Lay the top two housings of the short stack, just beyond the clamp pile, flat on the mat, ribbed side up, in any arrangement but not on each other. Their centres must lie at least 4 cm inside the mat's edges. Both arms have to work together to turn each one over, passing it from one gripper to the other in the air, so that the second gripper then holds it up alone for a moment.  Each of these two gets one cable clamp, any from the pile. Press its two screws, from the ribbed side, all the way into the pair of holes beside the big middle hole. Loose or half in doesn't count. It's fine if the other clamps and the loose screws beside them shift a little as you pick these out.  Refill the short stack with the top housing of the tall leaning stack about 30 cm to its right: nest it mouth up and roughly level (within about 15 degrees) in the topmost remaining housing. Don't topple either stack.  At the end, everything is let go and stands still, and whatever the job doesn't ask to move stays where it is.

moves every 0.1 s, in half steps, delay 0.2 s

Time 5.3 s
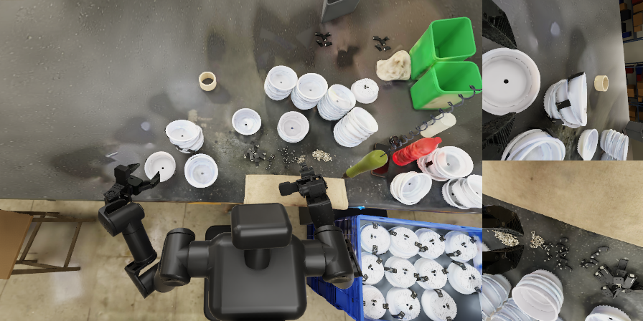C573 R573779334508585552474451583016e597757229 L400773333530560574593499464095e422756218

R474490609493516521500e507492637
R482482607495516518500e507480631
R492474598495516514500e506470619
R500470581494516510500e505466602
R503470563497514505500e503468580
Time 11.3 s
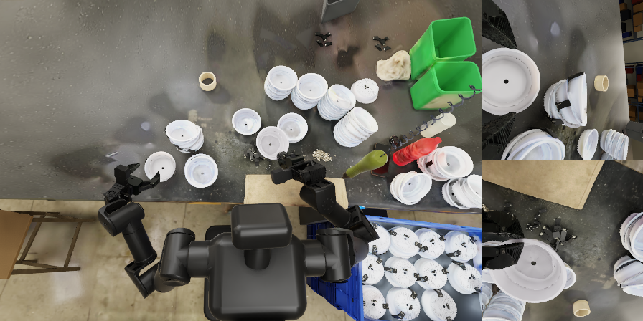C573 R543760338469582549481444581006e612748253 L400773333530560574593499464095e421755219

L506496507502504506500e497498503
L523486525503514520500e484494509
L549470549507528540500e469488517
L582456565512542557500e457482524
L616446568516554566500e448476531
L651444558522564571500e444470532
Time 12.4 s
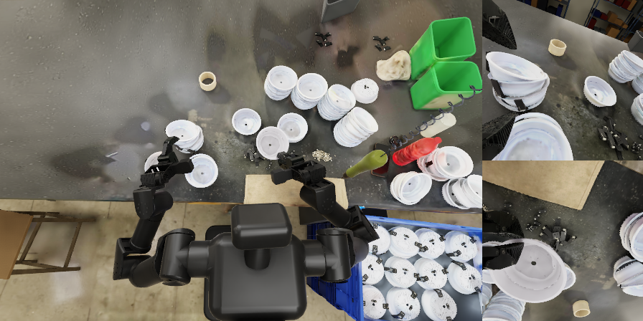C573 R543760338469582549481444581006e613748253 L445756350527564572520569431095e404746228

L610502447514544527500e475472513
L565504464507526517500e486484508
L526502482502512506500e493492504
L507498496
hold
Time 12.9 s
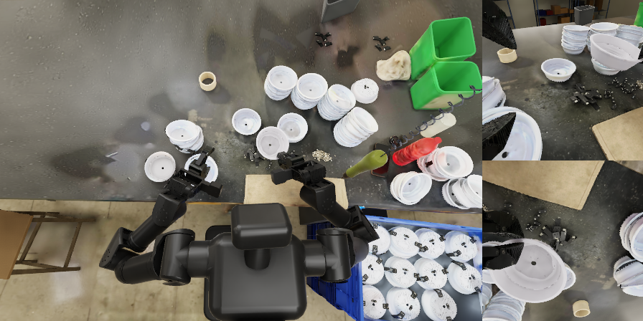C573 R543760338469582549481444581006e613748253 L473755339537563568474577442095e397739232

hold
hold
L505500503502500499500e500500500
L517498510506502498500e502502508
L533498522511506495500e500504516
L548496532517510493500e501502527
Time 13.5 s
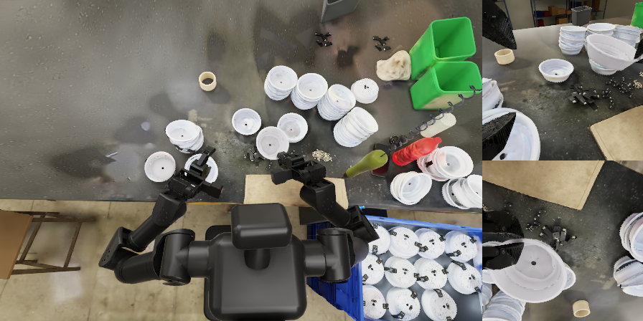C573 R543760338469582549481444581006e613748253 L475755340538562569474579444095e397739234

L561496535521512492500e501502535
L572496534525514493500e501502541
L581498530527518493500e502500545
L585502522527520493500e501496549
L583504515528520494500e500492552
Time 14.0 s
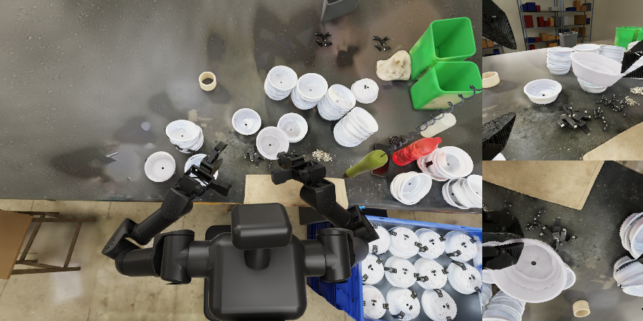C573 R543760338469582549481444581006e613748253 L489753348549545574476589462095e397739241

L582510502528522494500e499490550
L576514491528524496500e498486546
L566520484524524497500e497484542
L556522476522522498500e499482540
L543524474523520500500e497482534
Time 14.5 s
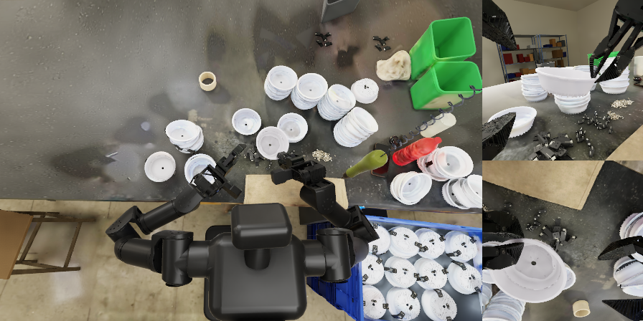C573 R543760338469582549481444581006e613748253 L510753350566522572478597491095e397737252

L532524473518518499500e497484528
L522524475513516501500e498486521
L515520479511512501500e498488517
L507512488506506500500e499492511
L503506495e499496504
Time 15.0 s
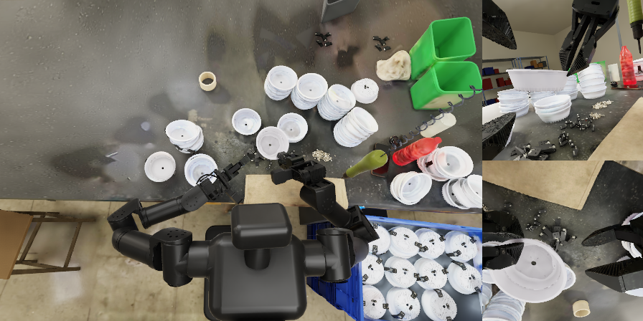C573 R543760338469582549481444581006e613748253 L519758342578508562480597512095e396733259

hold
hold
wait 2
L517502516e514512515
L551508542e546536539
L563506547e554540545
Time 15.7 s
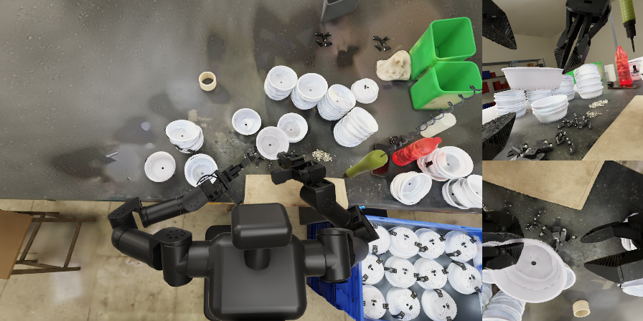C573 R543760338469582549481444581006e613748253 L520759342578508562480597512095e397733261

L538500525e532520524
L510498506
hold
hold
hold
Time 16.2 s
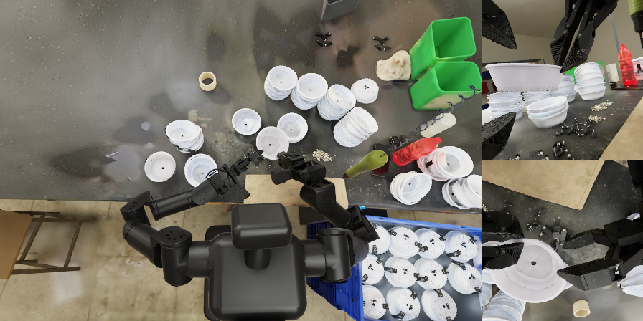C573 R543760338469582549481444581006e613748253 L528760349578508562480597513095e404738267

L502502499500502500460
L502500499500502500460
L499500502500500500460
L498500501500500500460
L498500501500500500460
L500500500500500500460
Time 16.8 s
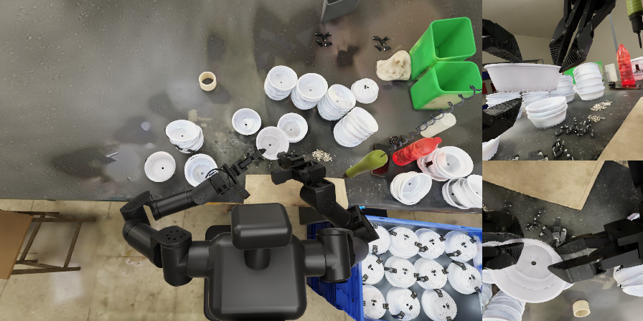C573 R543760338469582549481444581006e613748253 L529760349579508561480597513049e404738267

L499504502498498501460
L499504502498498501460
L499502502498500501460
hold
hold
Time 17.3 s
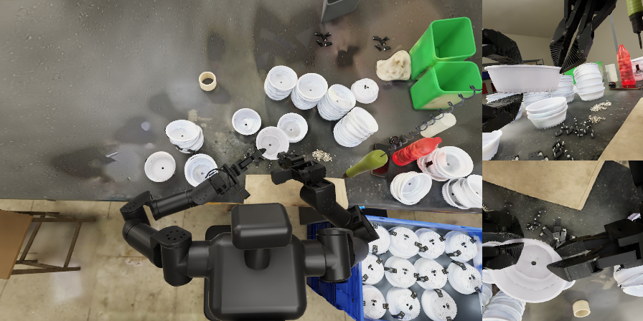C573 R543761338469582549481444581006e613748253 L529760349579508561480597513044e404738267

hold
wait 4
R498500501500500500514
R498500501500500500510
R499502498499500498508
L503496497
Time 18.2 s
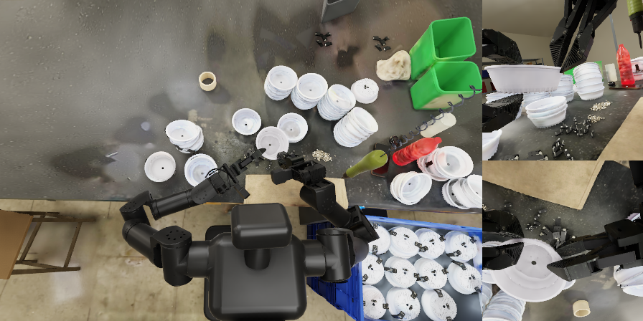C573 R543760338469581549481444581013e612748253 L528761349578509561479597512044e404738267

L503496497
L503496497
L503496497
L503496497
L503496497
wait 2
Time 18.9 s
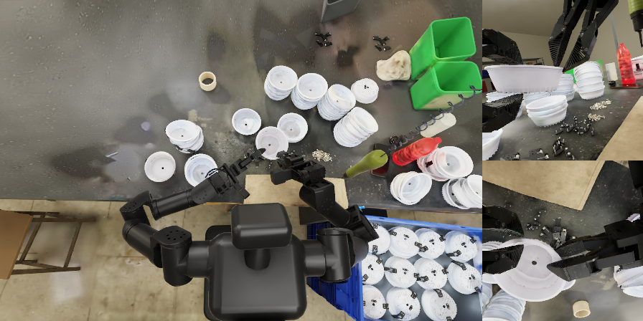C573 R543761338469582549480445581015e613748253 L529761349579509561480597512044e404738267

R518476489499502502500e512492497
R544432463e535474490
R551420459504500499500e542468488
R530454479e525480491
R511490495
hold
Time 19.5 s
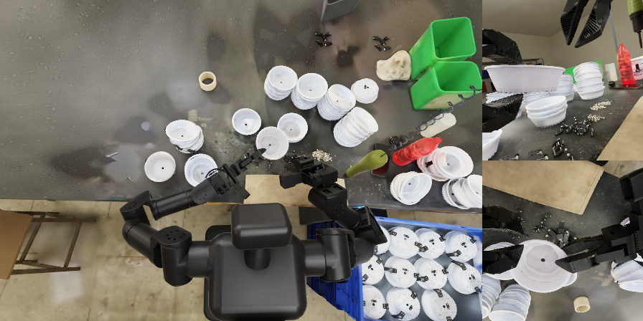C573 R549750332469582549481444581015e617744252 L529760349579509561480597512044e404738267

hold
hold
L500500500463496471490
L500500500426492442490
L500496500417490434490
L498496501417490434490
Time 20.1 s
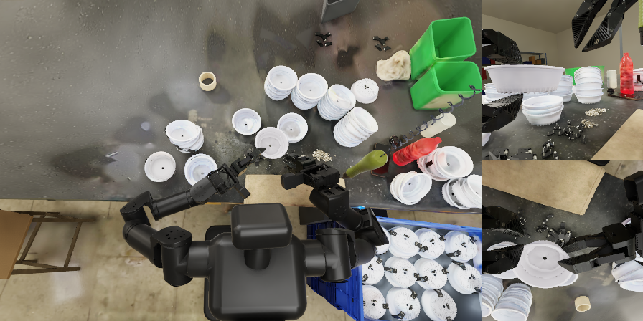C573 R550749331469582549481444581015e618744251 L529761349579509561495600492044e404739266

L498496501415490432490
L497496503415490432490
L497498505415488434490
L497500503415490434490
L498498501415490432490
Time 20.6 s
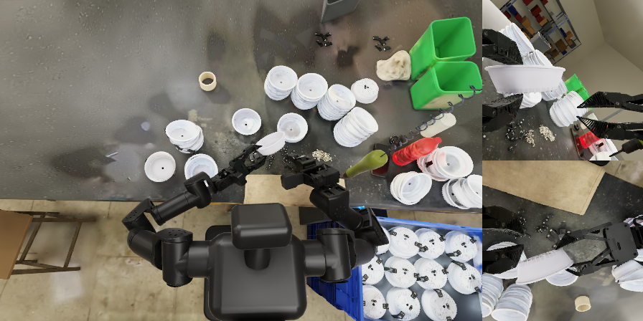C573 R550749331469582549481444581015e618744251 L529760348579509561550549429044e407745259

L495498504415488432490
L495500504415488432490
L495502505415488432490
L495502505415490432490
L493500506415490432490
